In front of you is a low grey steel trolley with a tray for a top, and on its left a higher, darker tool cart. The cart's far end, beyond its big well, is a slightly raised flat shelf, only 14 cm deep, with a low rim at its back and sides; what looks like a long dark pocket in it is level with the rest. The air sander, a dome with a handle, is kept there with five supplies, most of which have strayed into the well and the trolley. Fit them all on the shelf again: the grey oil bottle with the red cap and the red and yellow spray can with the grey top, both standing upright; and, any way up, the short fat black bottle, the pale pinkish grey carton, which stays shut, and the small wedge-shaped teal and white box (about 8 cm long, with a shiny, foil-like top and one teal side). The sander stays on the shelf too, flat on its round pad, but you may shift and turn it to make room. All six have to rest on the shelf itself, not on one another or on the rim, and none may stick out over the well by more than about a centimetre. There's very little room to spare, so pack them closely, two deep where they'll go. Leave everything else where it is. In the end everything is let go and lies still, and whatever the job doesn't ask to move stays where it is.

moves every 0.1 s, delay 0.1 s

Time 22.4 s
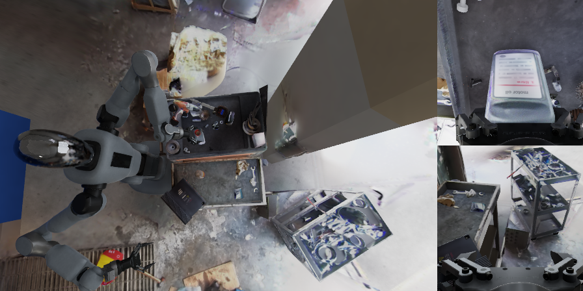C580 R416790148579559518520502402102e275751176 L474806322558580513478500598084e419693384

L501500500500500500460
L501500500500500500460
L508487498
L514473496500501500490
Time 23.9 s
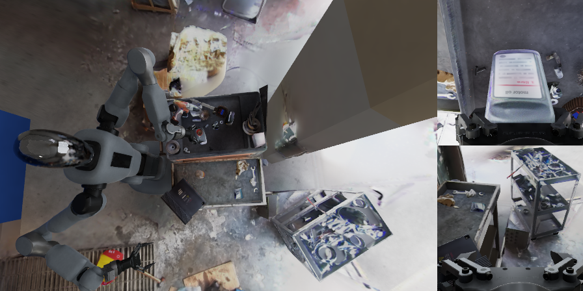C580 R416790148579559518520502402102e275751176 L477800321558581513479500598084e416691385

hold
L504500499e500501500
L514499498500501499490e503501498
L529498496e507502495
L543497495501502498490e511503491
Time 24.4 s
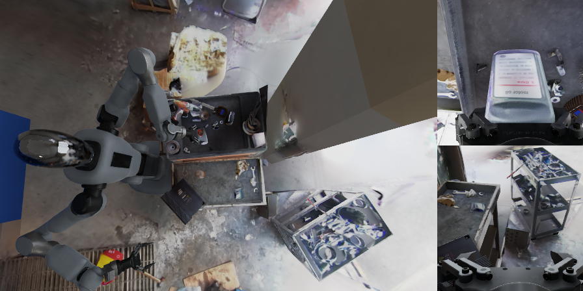C580 R416790148579559518520502402102e275751176 L481800320558581512480499598084e417691385

L555495493501502498490e514505488
L564494493500502498490e517506486
L570493494500501497490e518508484
L573493496501501498490e520510482
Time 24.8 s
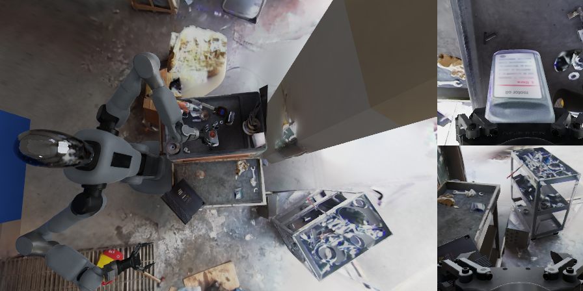C580 R416790148579559518520502402102e275751176 L501798317560579511484499599084e422693380

L573493496500502499490e521512481
L572492498e520513482
L568492502500500499490e519514481
L561494502500501500490e518515481
